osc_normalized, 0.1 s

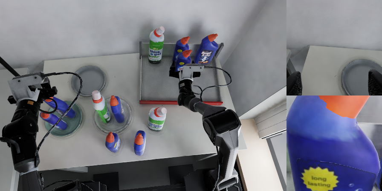R 531 -223 117, 97 -9 -24, -9 -100 -1, 93. L 355 353 346, 87 14 -47, 16 -99 0, 65. Camera 18 12 974, 39 -3 -92, -8 -100 0

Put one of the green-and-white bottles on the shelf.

[-0.033, 0.002, 0.008, 0.000, -0.004, -0.002, -1.00, 0.000, 0.000, 0.000, 0.000, 0.000, 0.000, -0.42]
